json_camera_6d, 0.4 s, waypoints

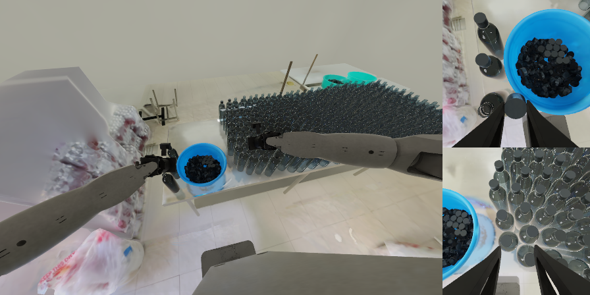R 181 -25 717, -12 1 99, 98 -15 12, 44. L -261 91 657, 0 11 99, 100 -2 1, 27. Base. Head -11 50. Camera 857, -1 -63 -77
{"right": {"position": [0.181, -0.025, 0.717], "rotation": [-0.152, -0.988, -0.009, 0.981, -0.152, 0.121], "gripper": 0.044}, "left": {"position": [-0.261, 0.091, 0.657], "rotation": [-0.019, -0.993, 0.113, 1.000, -0.019, 0.006], "gripper": 0.027}, "base": [0.000, 0.000, 0.000], "head": [-0.197, 0.881]}

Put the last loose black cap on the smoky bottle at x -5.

{"right": {"position": [0.181, -0.025, 0.717], "rotation": [-0.152, -0.988, -0.009, 0.981, -0.152, 0.121], "gripper": 0.045}, "left": {"position": [-0.293, 0.120, 0.624], "rotation": [-0.026, -0.997, 0.069, 1.000, -0.025, 0.009], "gripper": 0.015}, "base": [0.000, 0.000, 0.000], "head": [-0.197, 0.882]}
